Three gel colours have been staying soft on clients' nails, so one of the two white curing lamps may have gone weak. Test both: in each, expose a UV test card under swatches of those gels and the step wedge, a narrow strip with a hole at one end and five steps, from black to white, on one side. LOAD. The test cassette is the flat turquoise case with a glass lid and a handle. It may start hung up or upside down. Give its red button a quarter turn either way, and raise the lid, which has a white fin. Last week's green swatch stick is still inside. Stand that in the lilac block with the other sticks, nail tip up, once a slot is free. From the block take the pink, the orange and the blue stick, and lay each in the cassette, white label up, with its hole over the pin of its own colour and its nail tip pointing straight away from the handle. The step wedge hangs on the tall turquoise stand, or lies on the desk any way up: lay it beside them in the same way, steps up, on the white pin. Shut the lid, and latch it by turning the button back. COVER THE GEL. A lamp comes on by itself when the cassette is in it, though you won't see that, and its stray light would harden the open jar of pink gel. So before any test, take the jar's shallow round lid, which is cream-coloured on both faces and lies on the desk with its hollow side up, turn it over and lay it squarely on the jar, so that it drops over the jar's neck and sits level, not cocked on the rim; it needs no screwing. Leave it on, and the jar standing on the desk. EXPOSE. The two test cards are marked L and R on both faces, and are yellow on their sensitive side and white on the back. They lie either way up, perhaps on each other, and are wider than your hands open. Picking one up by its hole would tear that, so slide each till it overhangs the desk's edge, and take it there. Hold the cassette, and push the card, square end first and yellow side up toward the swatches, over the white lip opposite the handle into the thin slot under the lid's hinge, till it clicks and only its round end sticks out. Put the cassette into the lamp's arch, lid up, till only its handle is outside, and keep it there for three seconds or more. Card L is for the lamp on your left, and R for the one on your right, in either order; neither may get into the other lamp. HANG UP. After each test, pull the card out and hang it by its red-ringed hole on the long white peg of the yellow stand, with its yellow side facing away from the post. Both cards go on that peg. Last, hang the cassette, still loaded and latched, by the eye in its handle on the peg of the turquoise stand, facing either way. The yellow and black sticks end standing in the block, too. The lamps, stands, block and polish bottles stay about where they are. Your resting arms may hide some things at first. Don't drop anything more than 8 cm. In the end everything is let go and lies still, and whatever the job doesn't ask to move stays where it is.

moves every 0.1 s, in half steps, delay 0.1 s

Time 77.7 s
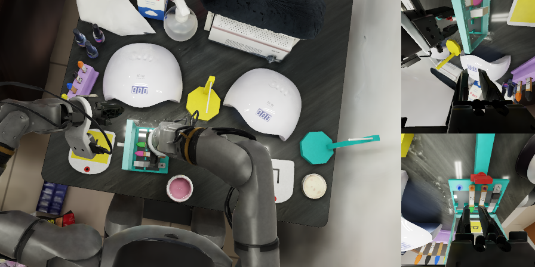C579 R495705271480598501493500400015e531626257 L478682289560576524420555523018e427639244

R501510502
R499510502
R499510502500498500500
R499510502
R501506502
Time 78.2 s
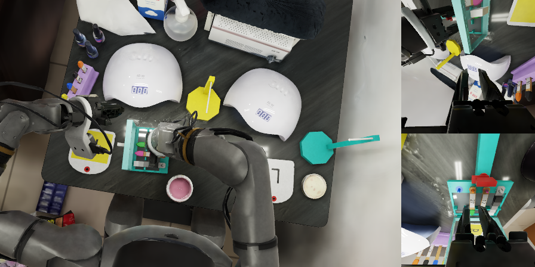C579 R495707272480598501494500400015e530627257 L478682289560576524420555523018e427639244

R501508502
R501508502
R499510502
R499508502
R499508502
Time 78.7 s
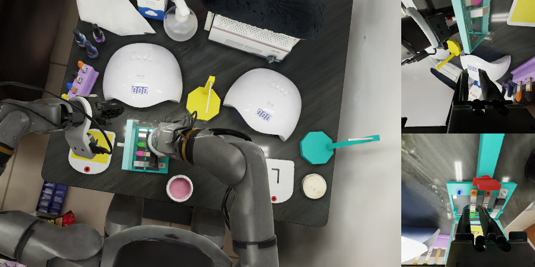C579 R495709272480598501494500400015e530629257 L478682289560576524420555523018e427639244

R501506502
R500506500
hold
hold
R501500502500500500492
